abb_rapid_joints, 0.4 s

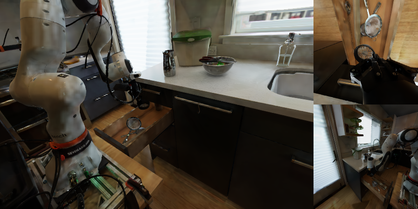R joints 21 25 0 -132 -32 157 52, 495 185 -133, 13 -16 -98, 3 99 -16, 5. Camera -100 -567 370, 62 61 -50, 64 -76 -13
MoveAbsJ [21.4,24.6,0.3,-131.8,-32.0,157.3,51.7], vmax, fine, tool0;
g_MoveTo 5.4;

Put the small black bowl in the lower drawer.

MoveAbsJ [24.0,34.1,-3.4,-127.0,-35.5,162.6,56.1], vmax, fine, tool0;
g_MoveTo 0.1;
